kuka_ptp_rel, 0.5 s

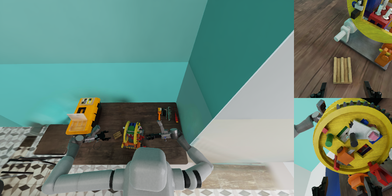R joints 23 45 -42 -101 73 42 40, 330 17 166, -7 98 -17, 64 -8 -76, 69. L joints -94 94 122 -86 -60 -8 -59, 373 395 114, 39 -72 -58, -85 -52 8, 70. Camera -48 -1 1192, 64 1 -77, 0 -100 -1

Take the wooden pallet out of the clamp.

END
